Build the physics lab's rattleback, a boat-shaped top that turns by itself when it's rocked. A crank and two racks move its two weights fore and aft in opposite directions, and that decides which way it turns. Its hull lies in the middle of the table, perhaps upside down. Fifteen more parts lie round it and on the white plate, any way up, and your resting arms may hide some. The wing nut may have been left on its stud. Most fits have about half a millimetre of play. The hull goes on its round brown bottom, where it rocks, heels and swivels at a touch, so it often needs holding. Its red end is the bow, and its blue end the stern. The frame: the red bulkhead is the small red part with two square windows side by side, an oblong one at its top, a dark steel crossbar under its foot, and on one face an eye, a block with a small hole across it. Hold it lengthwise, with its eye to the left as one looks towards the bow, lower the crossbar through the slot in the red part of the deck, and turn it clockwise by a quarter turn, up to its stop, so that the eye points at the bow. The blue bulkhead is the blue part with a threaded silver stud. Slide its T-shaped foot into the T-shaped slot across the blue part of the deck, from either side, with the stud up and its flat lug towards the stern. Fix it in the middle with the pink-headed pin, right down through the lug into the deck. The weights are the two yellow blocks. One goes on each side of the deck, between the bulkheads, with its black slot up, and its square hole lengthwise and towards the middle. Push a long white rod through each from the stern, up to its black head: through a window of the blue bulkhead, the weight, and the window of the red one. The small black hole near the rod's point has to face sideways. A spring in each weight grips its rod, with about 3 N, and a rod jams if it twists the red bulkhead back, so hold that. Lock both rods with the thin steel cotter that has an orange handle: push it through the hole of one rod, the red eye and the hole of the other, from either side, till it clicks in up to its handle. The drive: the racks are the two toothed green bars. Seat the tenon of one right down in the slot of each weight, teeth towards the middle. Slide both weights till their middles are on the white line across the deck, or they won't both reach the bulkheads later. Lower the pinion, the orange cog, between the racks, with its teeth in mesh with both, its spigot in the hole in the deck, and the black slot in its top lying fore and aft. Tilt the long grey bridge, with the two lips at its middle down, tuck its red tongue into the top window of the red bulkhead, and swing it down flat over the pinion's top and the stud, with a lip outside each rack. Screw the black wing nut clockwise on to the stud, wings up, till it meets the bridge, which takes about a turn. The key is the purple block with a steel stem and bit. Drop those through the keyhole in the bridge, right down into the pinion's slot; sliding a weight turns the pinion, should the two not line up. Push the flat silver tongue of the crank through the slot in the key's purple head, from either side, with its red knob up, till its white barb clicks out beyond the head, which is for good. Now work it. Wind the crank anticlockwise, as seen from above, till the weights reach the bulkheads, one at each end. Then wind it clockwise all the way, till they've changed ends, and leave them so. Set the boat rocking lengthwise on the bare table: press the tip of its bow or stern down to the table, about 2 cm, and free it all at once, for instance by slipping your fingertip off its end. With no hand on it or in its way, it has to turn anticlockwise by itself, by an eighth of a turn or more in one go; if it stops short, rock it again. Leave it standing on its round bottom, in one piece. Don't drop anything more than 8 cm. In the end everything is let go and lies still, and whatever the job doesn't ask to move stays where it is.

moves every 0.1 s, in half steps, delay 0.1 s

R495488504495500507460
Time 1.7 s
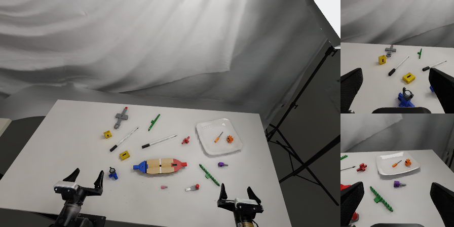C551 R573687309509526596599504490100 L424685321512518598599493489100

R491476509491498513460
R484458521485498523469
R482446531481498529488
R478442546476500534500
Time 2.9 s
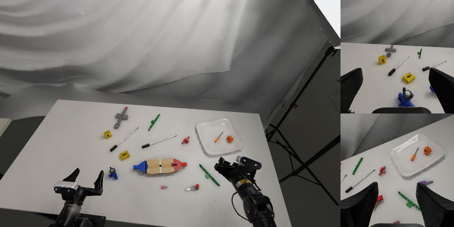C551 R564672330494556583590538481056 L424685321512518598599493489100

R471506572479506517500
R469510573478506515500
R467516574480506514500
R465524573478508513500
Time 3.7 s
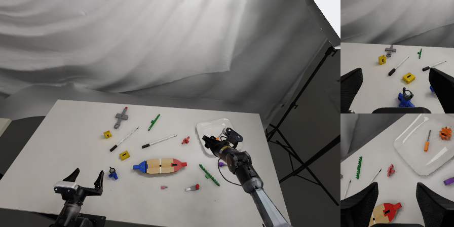C551 R553678354488573567580547463056 L424685321512518598599493489100

R463544561481506507500
R462548559481508507500
R462550554483508506500
R464554549483508506500
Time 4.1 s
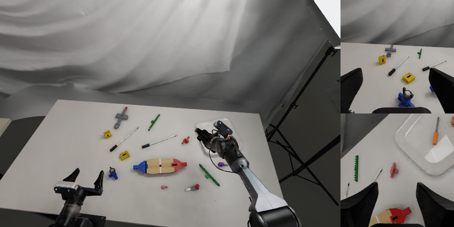C551 R547686364487579560576546455056 L424685321512518598599493489100

R463558547483508506500
R464556544485508505500
R463560543484508503500
R463562538484508503500
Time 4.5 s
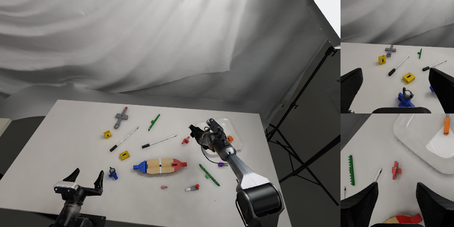C551 R541696371487584553572545447056 L424685321512518598599493489100

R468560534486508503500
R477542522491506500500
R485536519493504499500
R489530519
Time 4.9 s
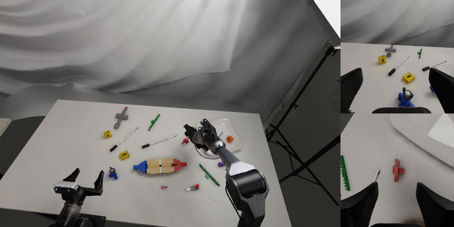C551 R536705376487587547568542440056 L424685321512518598599493489100

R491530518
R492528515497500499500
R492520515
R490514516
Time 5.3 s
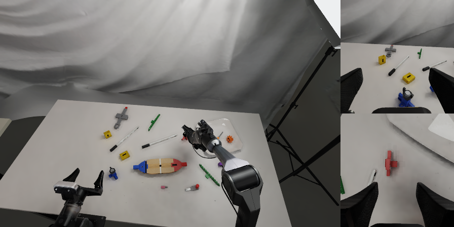C551 R535711378488589544568540438056 L424685321512518598599493489100

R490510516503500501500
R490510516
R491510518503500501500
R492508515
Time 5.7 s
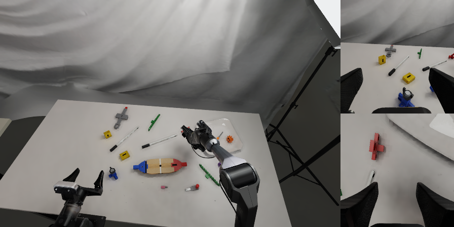C551 R534714379488589543568539437056 L424685321512518598599493489100

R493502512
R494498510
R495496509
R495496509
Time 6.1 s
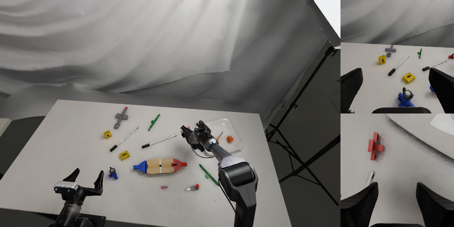C551 R533715379488590543567539437056 L424685321512518598599493489100

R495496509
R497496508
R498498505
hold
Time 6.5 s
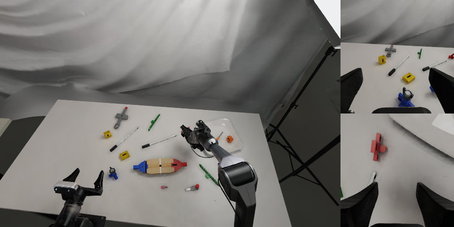C551 R533715380488589544567540438056 L424685321512518598599493489100

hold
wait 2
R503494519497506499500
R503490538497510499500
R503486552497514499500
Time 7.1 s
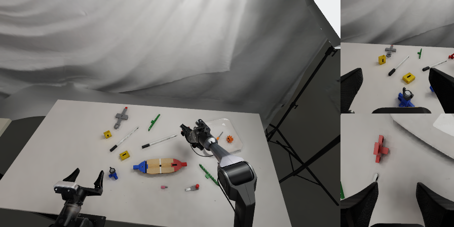C551 R532714383488588545567541438056 L424685321512518598599493489100

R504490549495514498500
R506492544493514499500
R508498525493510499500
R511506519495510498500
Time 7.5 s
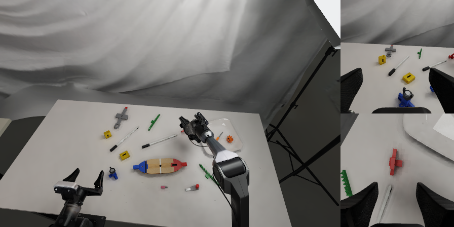C551 R531711393491588546562541434056 L424685321512518598599493489100

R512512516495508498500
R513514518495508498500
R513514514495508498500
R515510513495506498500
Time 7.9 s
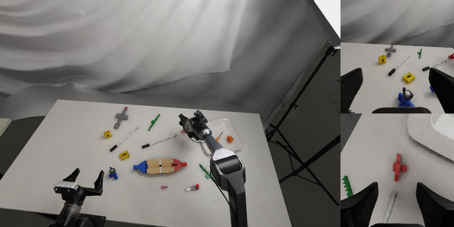C551 R531713397492588546560541431056 L424685321512518598599493489100

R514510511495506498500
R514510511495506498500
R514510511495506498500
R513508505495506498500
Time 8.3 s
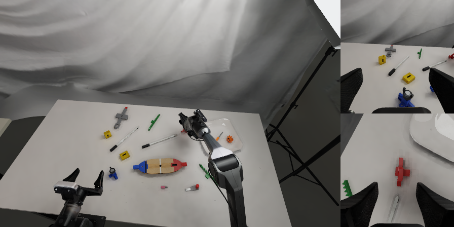C551 R531714400493588546559541430056 L424685321512518598599493489100

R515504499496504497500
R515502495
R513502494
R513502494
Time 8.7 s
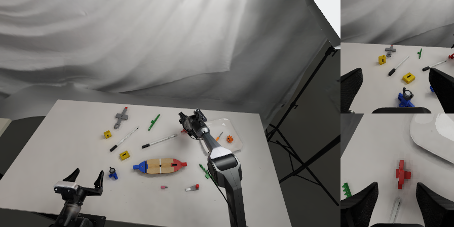C551 R531714401494589546558540429056 L424685321512518598599493489100

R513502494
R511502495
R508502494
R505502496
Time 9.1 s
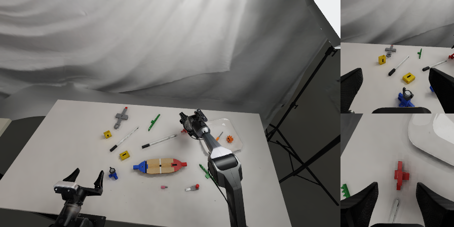C551 R532715400495589545558540429056 L424685321512518598599493489100

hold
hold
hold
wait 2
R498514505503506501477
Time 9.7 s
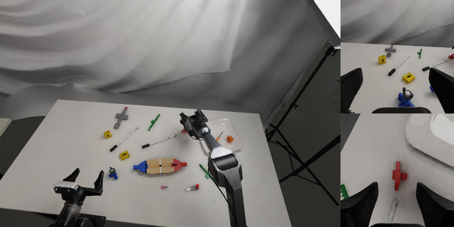C551 R533715400496589545558539428056 L424685321512518598599493489100

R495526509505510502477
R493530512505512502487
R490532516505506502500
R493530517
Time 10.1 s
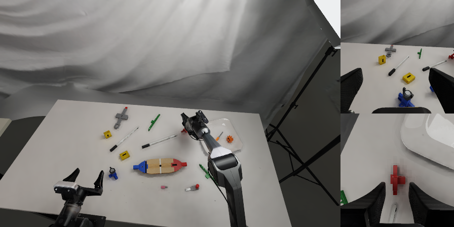C551 R534717401498589546553540425034 L424685321512518598599493489100

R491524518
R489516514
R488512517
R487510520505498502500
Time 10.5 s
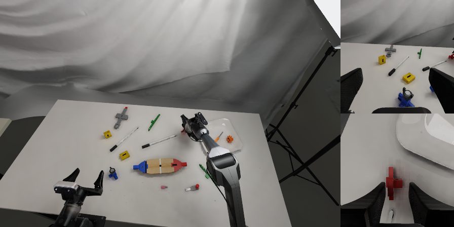C551 R535722401499589545553539424034 L424685321512518598599493489100

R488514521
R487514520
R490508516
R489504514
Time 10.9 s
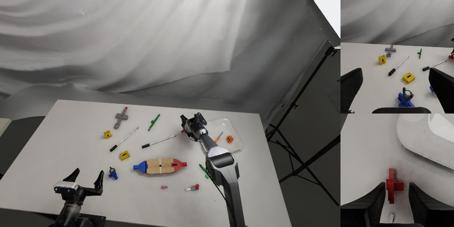C551 R534724402499589545553539424034 L424685321512518598599493489100

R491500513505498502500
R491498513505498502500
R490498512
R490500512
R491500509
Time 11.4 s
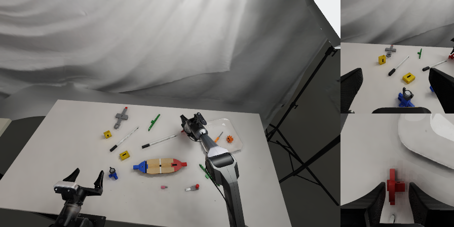C551 R534724403499589546553539425034 L424685321512518598599493489100

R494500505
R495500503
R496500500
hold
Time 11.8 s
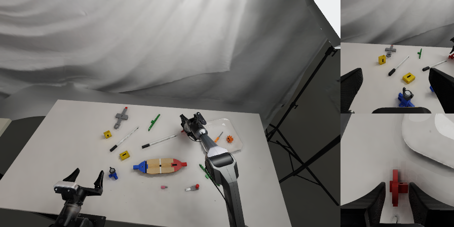C551 R533724404498588547553541425034 L424685321512518598599493489100

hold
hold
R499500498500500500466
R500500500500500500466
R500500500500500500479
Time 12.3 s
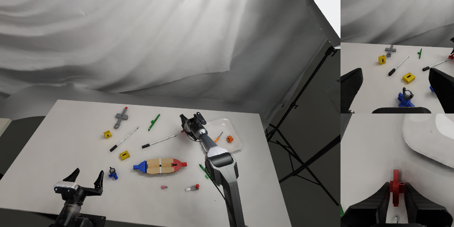C551 R533724404498588547553541426014 L424685321512518598599493489100

R502502499500500500493
R502500499500500500493
R501500497500500500493
R501502497
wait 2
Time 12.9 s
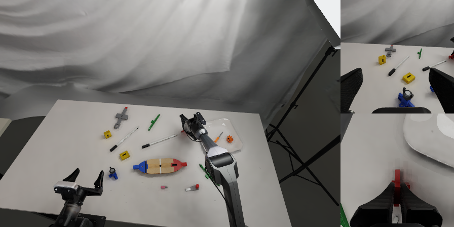C551 R533724404498588548553541426007 L424685321512518598599493489100

hold
R501480497 L503502501494502505460
R500458496 L508502503488506512460
R492452488495488494493 L512504505481510520470
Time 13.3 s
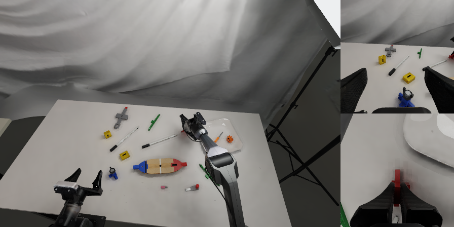C551 R533724404498588547553541426007 L424685321512519597599494489077

R482450482495476489493 L515504508475514526490
R478460477494464487493 L518506509472518529500
R474472470494458487493 L521508512470520530500
R476480469491456487493 L520510514470522530500
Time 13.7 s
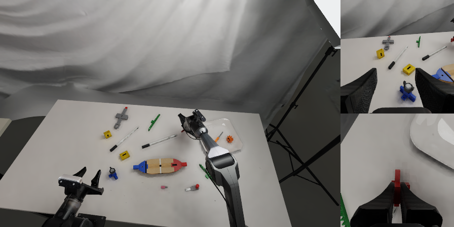C551 R531718401497590545565535433007 L427685323516533593598505481057

R479486466491456487493 L519510515471522532500
R481490462491456487493 L521512516473524531500
R481492462491456487493 L526512516472528529500
R481492462491456487493 L528516517471530528500
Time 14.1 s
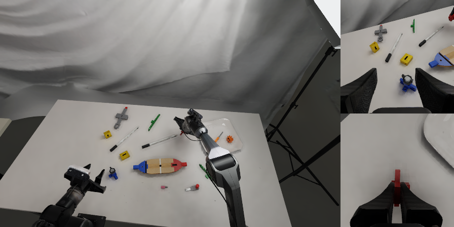C551 R528716397494591540582527450007 L430687325519550585593517468057

R481490462492454488493 L531516518472532525500
R481490461492454488493 L530518521473532522500
R481490461494454487493 L533520522473532522500
R481490461493454490493 L533522522473534522500
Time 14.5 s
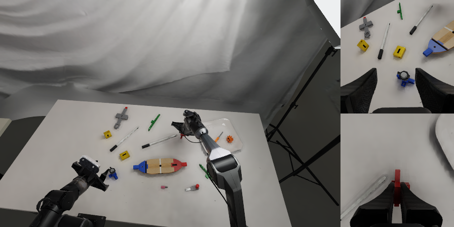C551 R526715391492593535594519472007 L435689329525565572583524450057

R481490461493454490493 L533524522474534519500
R482490460494454492493 L537528522475538517500
R482490460494454492493 L541530520474538515500
R484490459494454492493 L541534520476540514500
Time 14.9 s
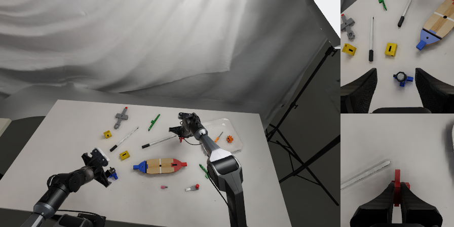C551 R523715385489595530599512497007 L440693333528577558569525432057

R482488460494454492493 L541536520475540512500
R483490457495454494493 L543538519476542510500
R482490458495454494493 L546540517475542508500
R483490457496454495493 L547546515477542507500
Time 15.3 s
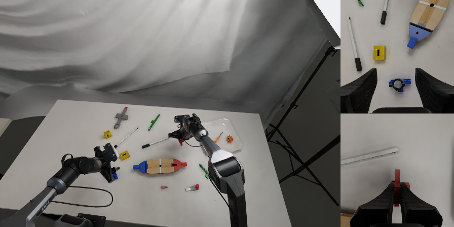C551 R522714380487596525597507522007 L445699337533586540552519416057

R483488457496454495493 L547546515476544505500
R483488457496452495493 L548550512477544503500
R483488457496452495493 L550552511476544501500
R485488456496452497493 L551556508477544498500
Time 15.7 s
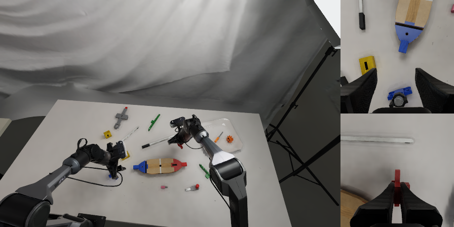C551 R520713374485597520588504546007 L452707340536591521531510405057

R485488456496452497493 L552560506478544495500
R485488456497452499493 L537540498484532495500
R485488456497454499493 L522520494489518496500
R485488456497454499493 L512506492494508496500
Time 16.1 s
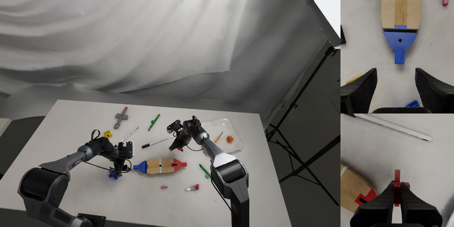C551 R518712367483597515573502568007 L458715343540592506511501401057

R484488454497452499493 L509502491495504498500
R484488454496452502493 L507502492495502498500
R486486453496452502493 L507502492495502498500
R487486455497452504493 L505502493
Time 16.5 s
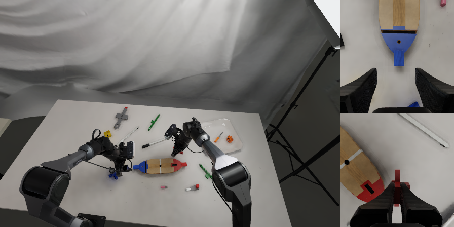C551 R517710362480598510553501585007 L459716342540592504510500401057

R487486455499452503493 L505500496
R487488455499452503493
R486488453498452505493
R488490466497468504493
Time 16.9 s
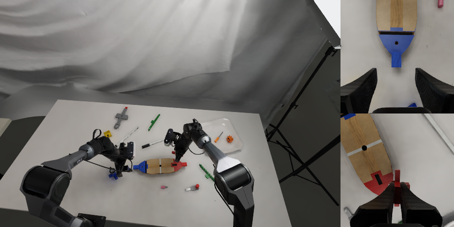C551 R516709356478597506528501596007 L459716342541591502510498400057

R489490468498472505493
R489490470498474505493
R491490469498472505493
R491490478497480504493
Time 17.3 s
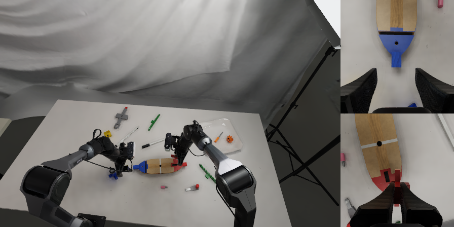C551 R515708351476597503512500599007 L459716342541591502509498400057

R491490478495482504493
R490490476495482504493
R491490473498478505493
R491490473498478505493
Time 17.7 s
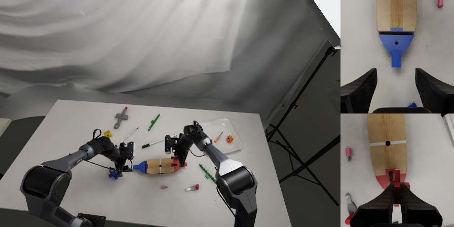C551 R515707349476597500501500600007 L459716342541591502509498400057

R491492478497482504493
R492492484495490504493
R494494487495496504493
R495494489495498504493
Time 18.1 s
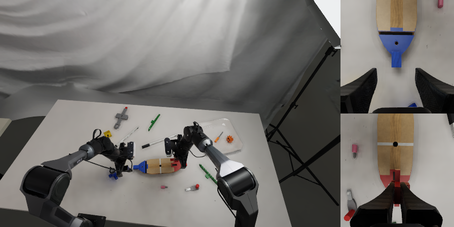C551 R514707347475597499492499600007 L459716342541591502509498400057

R496494491
R494494492
R495494494
R498496496
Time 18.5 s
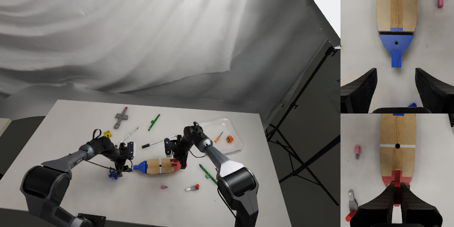C551 R514707346474596497491500600007 L459716342541591502509498400057

hold
hold
hold
hold
R499506503 L509518500500502500487
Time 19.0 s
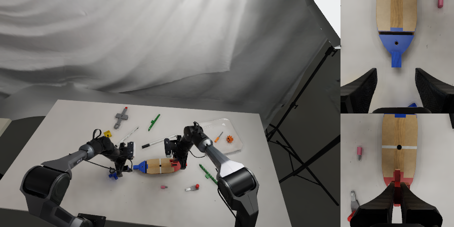C551 R513706345473596496491501600007 L459716342541591502509498400057

R499512503 L516534501501502497487
R499514503 L515536504502502499493
R499520503 L513534503
R501526502499502498493 L509532500
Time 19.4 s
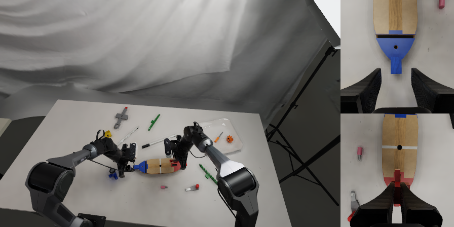C551 R513707345473596496490501600007 L462719342542591501508498400045

R499524503 L504526498
R499524503 L503524496
R499524503 L503522496
R497526504 L503522496
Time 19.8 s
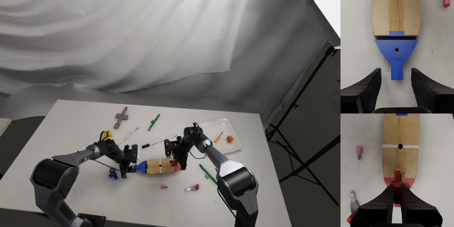C551 R514708345474596496491502600007 L464723342542591501508498400045

R497524504 L501520497
R496526502 L498514496
R496528502 L496510495
R496526502 L496508495
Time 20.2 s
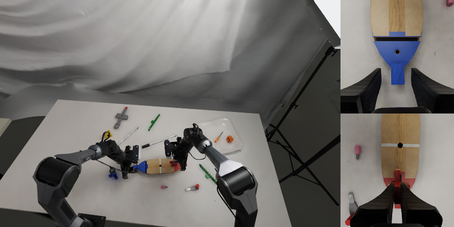C551 R514710345474596496491502600007 L464724342542591502508498400045

R496522502 L496508495
R496518502 L496508495
R498516501 L496506495
R498514501 L498504496
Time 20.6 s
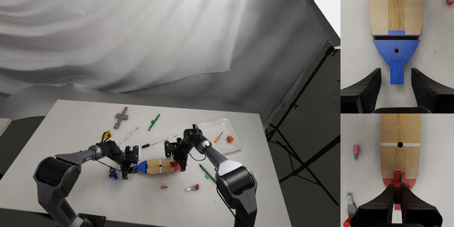C551 R514711345474596496491502600007 L464725342541591502508498400045

R498514501
R498510501
R498506501
hold
